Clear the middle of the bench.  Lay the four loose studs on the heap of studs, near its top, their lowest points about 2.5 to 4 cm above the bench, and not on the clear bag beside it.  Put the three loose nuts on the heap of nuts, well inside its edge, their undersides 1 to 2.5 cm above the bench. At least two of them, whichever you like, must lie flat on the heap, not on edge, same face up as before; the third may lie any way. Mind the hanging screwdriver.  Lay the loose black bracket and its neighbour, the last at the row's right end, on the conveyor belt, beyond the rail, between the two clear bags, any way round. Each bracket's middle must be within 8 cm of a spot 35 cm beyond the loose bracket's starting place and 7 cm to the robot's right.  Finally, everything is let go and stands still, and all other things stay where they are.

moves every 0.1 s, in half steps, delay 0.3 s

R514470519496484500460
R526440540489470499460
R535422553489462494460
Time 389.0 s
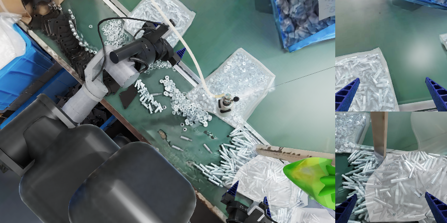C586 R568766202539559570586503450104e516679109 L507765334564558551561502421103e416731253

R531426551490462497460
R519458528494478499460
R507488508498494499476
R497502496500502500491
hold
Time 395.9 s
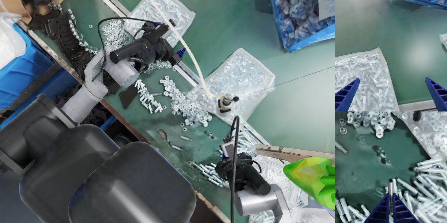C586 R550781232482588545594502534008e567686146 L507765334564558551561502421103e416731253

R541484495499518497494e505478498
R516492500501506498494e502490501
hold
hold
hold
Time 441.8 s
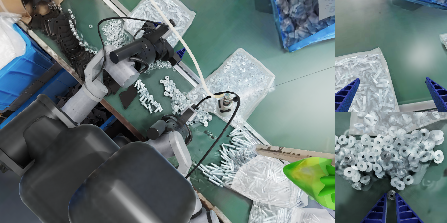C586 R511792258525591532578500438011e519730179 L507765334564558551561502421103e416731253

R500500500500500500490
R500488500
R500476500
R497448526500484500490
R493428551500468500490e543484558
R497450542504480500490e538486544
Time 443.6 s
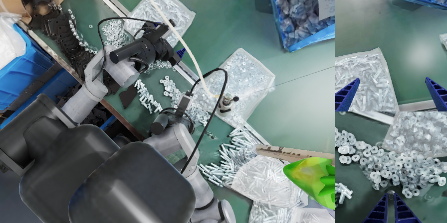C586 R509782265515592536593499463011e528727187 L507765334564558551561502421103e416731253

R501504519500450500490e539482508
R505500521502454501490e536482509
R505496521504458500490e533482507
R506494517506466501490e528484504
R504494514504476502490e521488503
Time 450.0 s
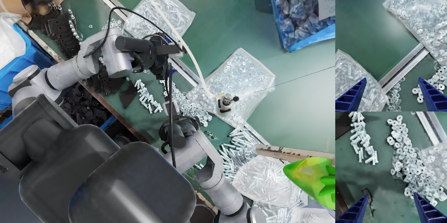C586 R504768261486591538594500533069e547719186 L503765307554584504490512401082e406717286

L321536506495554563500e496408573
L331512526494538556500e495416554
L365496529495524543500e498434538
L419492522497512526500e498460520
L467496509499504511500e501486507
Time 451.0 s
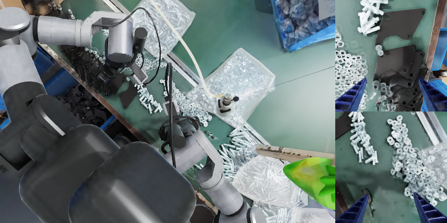C586 R504768261486591538594500533069e547719186 L453777303483597481436475427082e405691310

L493524492500528500500
L492530486500534500500
L493528487500534500500
L493532487500528500500
L495536488500522500500e514506503
L496528491499512502500e512498507
L497514501
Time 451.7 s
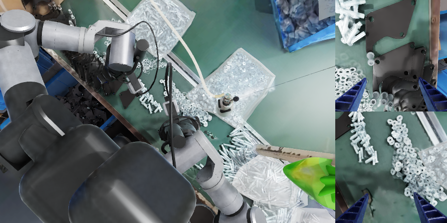C586 R504768261486591538594500533069e547719186 L451783302479597487420475446082e406693310

L501506503500500500460
L502502501500500500460
L501502498500500500460
L501502498500500500460
L501502498500500500460
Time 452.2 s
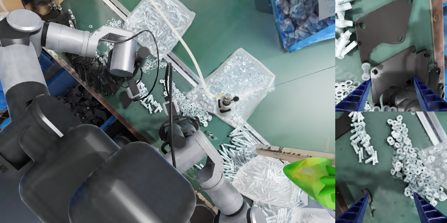C586 R504768261486591538594500533069e547719186 L450788300478597488416475452067e408693310

L501502498500500500460
L502492496
L504484497
L505478498
L508476502e504476514
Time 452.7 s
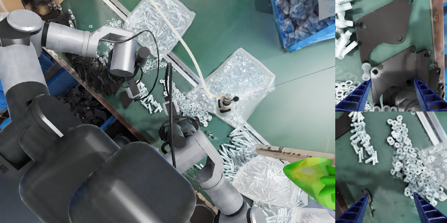C586 R504768261486591538594500533069e547719186 L450788300477597488416474452067e408693310

L505464503502486492490e484460512
L500456504504472489490
L496452503502466488490
L497452501502466488490
L499470502502480492490
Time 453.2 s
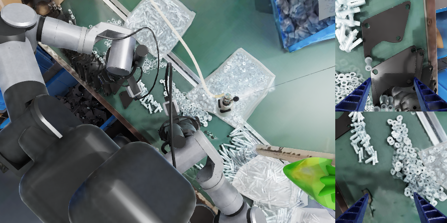C586 R504768261486591538594500533070e547719186 L451780300483598487421478443067e406687312

L500490500
hold
hold
hold
hold
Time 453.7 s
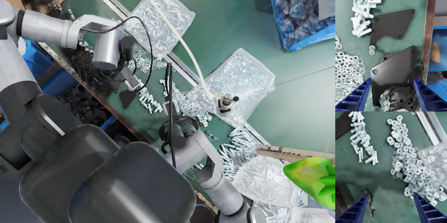C586 R504768261486591538594500533070e547719186 L450774300490598486429483431067e399679312

L511502506504496497490e504504500
L537508525507486492490e512514502
L573514549509472487490e527528506
L605514578515458481490e542536507
L629512594518448476490e555542508
L645506602517438473490e567546507
L655500604512434470490e579546505
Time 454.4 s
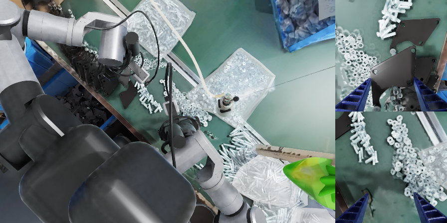C586 R504768261486591538594500533070e547719186 L464776309501600492444494418067e405684312

L659492601508432468490e590540502
L654488594506432469490e595534497
L647484581503434470490e600528493
L634482567499438472490e597520490
L617482553497446476490e593512485
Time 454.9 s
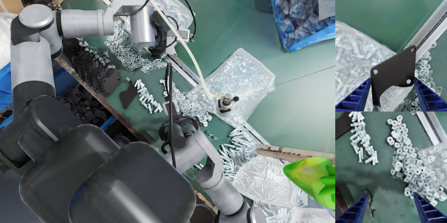C586 R504768261486591538594500533070e547719186 L499776332525596509496510401067e422694313

L600484539495454479490e582506484
L578488525495462484490e568502485
L558490516495472488490e551500487
L535492508497486494490e530500491
L513496505499494497490e511500497
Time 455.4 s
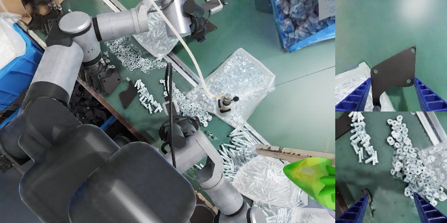C586 R504768261486591538594500533070e547719186 L531773347538589524550503413067e444698310

L504498502
hold
hold
hold
L502516501
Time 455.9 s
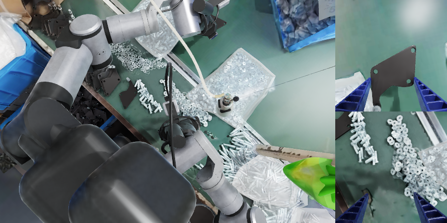C586 R504768261486591538594500533070e547719186 L536772347539589525555500417067e450699308

L502534501
L498546499
L496548500
L496546498
L496546500
L496546500
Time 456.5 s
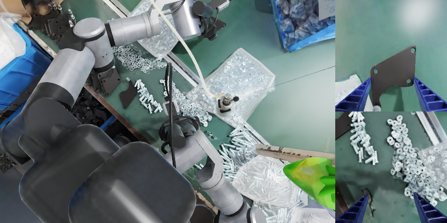C586 R504768261486591538594500533070e547719186 L536779348539588526555499417067e452701306

L496546500
L496534498
L498518499
L500506500500500500514
L501502498500502500513
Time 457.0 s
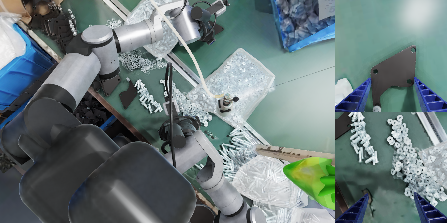C586 R504768261486591538594500533070e547719186 L536790348539588526555500417067e455703302

L501502498502502501511
hold
hold
hold
hold
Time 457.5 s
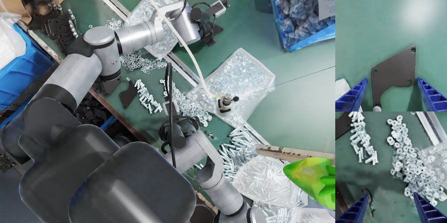C586 R504768261486591538594500533070e547719186 L536790348539588526555500417079e456703302

L498488499
L500476500
L484460491500498500470
L471448477500496500470
L467444473501498498483
L471444470501498498500
